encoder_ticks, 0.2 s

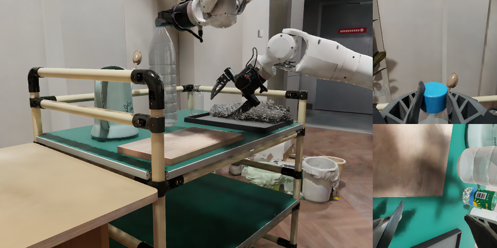R joints -59 -92 64 -78 -81 11 60, 609 7 118, 69 19 -69, 67 18 72, 82. L joints 156 85 -114 -62 -153 -27 16, 770 106 374, 99 -10 -11, -10 -100 -1, 24. Camera 5 829 262, 66 -72 -19, -74 -67 0
1379,1002,2775,1159,1127,2175,2734,82,3824,3010,750,1338,310,1739,2229,24

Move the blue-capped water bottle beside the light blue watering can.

1379,1002,2775,1159,1127,2175,2734,83,3827,3010,750,1338,311,1737,2229,0
